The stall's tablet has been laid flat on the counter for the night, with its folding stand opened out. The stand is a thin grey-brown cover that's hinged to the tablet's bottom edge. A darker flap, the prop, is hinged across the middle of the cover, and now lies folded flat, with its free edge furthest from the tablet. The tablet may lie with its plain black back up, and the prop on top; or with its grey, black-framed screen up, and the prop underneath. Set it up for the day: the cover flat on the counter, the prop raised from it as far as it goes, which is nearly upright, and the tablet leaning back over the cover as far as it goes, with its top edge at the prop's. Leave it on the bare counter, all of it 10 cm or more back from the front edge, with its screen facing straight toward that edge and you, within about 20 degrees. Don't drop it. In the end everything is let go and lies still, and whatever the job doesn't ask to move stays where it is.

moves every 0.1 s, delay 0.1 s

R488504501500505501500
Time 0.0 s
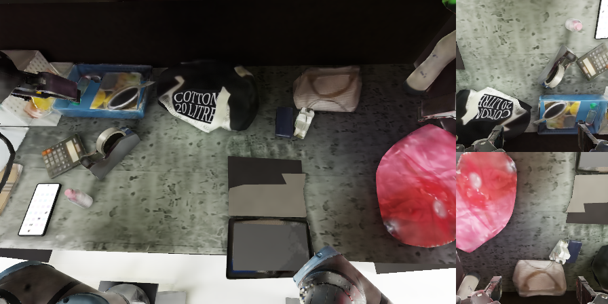C561 R597591320501589546400499505087 L421588333503588548400499508088

R476508502500510503500
R453516502501520506500
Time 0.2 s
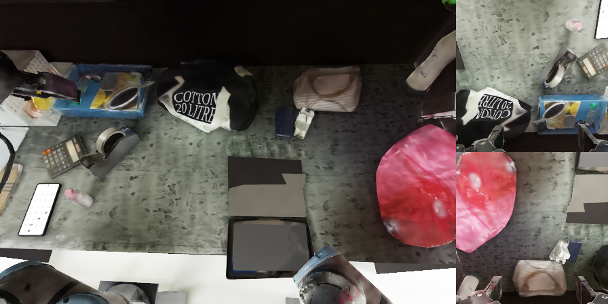C561 R596591320502589546400499506087 L421588333503588548400499508088

R433524502501529508500
R419530499501536510495
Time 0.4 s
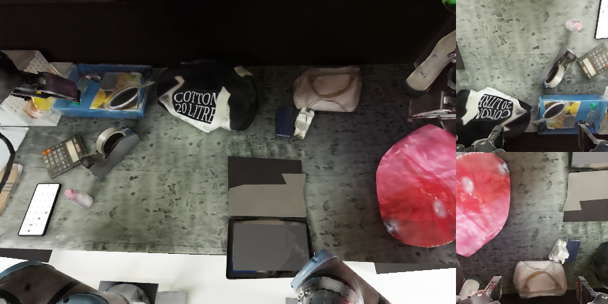C561 R591593321503589546401497513087 L421588333503588548400499508088

R410534496501540511495
R406537491502542512494
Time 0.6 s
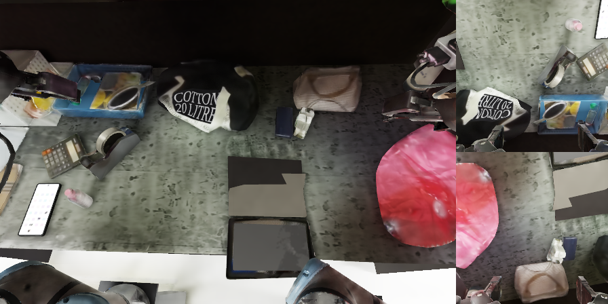C561 R582596321506589545404493527087 L421588333503588548400499508088

R404540487502543512490
R402543480502544512494
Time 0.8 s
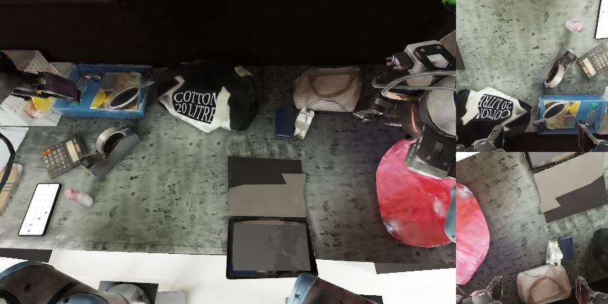C561 R572600320509589544410489542084 L421588333503588548400499508088

R401546474502546513500
R403549466502547513495
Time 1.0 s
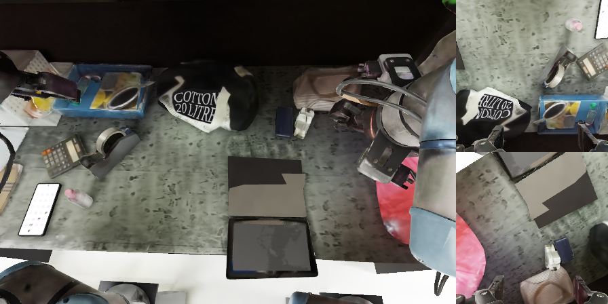C561 R562605319512590543418484556081 L421588333503588548400499508088

R404552458502548513500
R408554449502549513500
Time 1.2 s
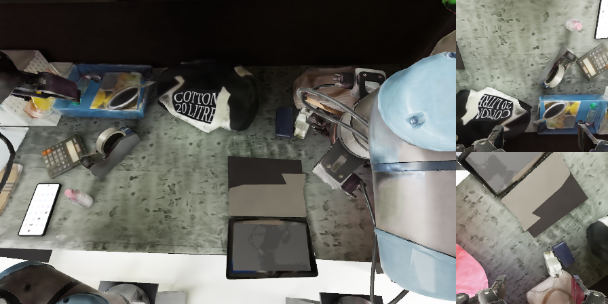C561 R551610316515590541430481569078 L421588333503588548400499508088

R411556441502549513500
R417558432502550513495
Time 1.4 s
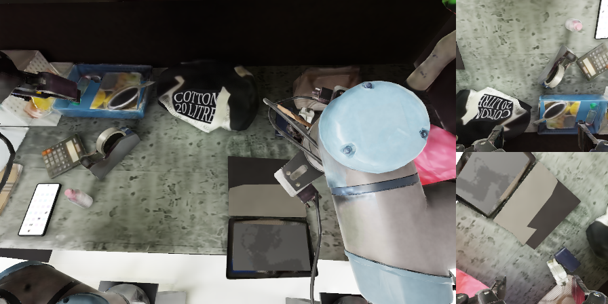C561 R542615311517591538444477579077 L421588333503588548400499508088

R423560425502550513500
R431560418502550513495
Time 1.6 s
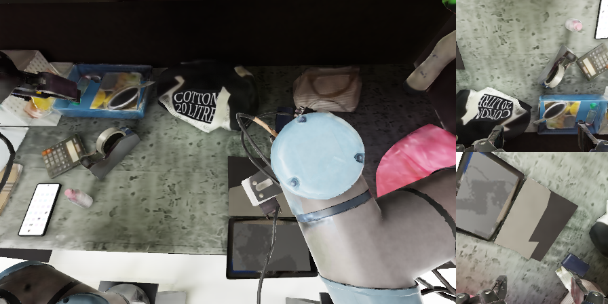C561 R532621305519592535460474588077 L421588333503588548400499508088

R438560412502550513495
R449557412502547512495
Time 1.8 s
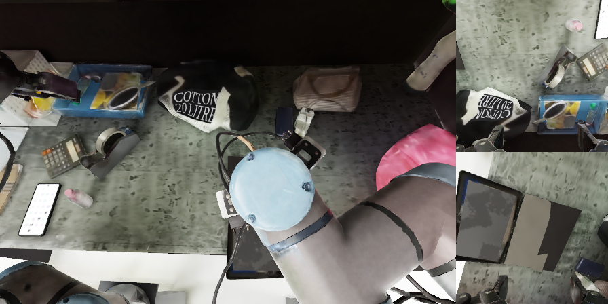C561 R524627297520593532479472594074 L421588333503588548400499508088

R458553414501544511500
R470544425501537509500
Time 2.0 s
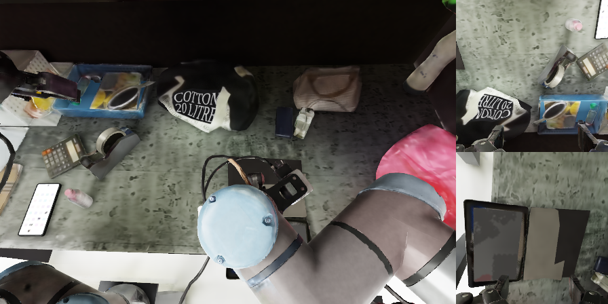C561 R518634287521593529499471596072 L421588333503588548400499508088

R478535438501530508500
R487523458500520505500
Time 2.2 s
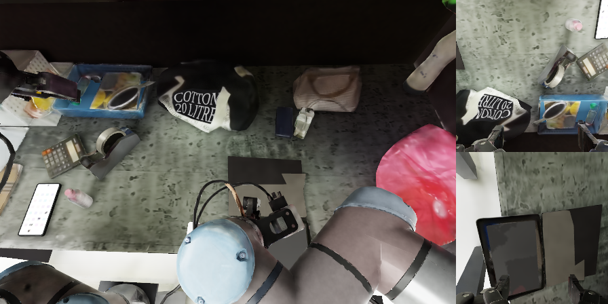C561 R513640277522594525516471594071 L421588333503588548400499508088

R493514474500512503500
R497508486500506502500
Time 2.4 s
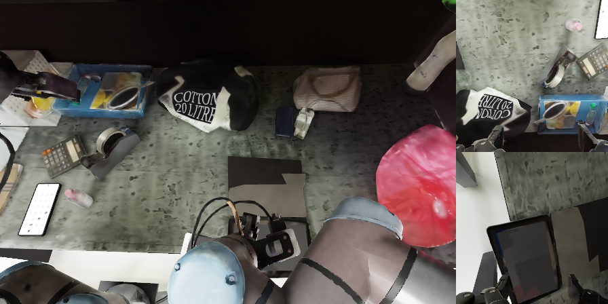C561 R511643271522595524526471592071 L421588333503588548400499508088

R499504493500503501500
R499502496
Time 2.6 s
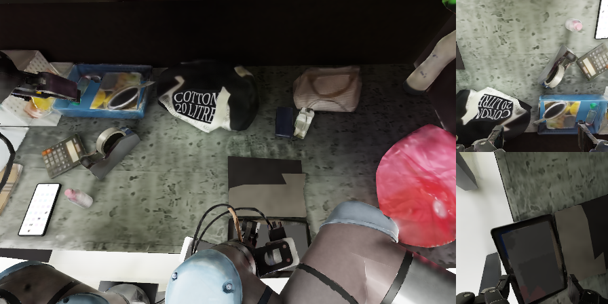C561 R511644269522595523529471591071 L421588333503588548400499508088

R499501498
hold
